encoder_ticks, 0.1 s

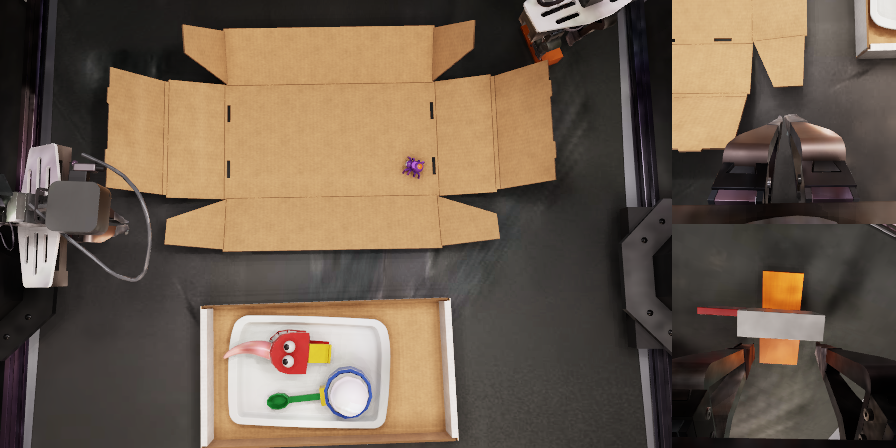R joints -61 15 22 0 56 7, 318 -298 33, -5 -2 -100, 38 -92 0, 45. L joints 27 -39 69 -15 37 35, 64 270 85, 0 -43 -90, -100 0 0, 0. Camera -10 5 717, 12 0 -99, 0 -100 0
1353,2218,2298,2045,2680,2125,45,2357,1607,2829,1876,2466,2450,0

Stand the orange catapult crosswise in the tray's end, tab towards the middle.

1352,2226,2303,2047,2665,2124,45,2357,1607,2829,1876,2466,2450,0
